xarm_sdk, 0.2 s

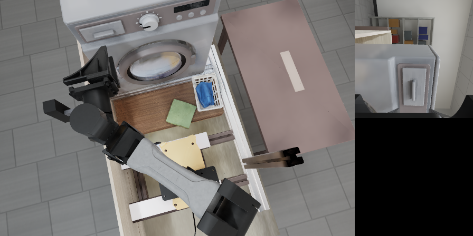R 349 122 428, 100 0 -2, 2 2 100, 47. Camera 45 29 933, 22 -6 -97, -25 -97 0
arm.set_servo_cartesian([349.2, 122.1, 427.6, 91.0, 0.9, 90.0])
arm.set_gripper_position(541)

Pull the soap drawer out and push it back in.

finish()
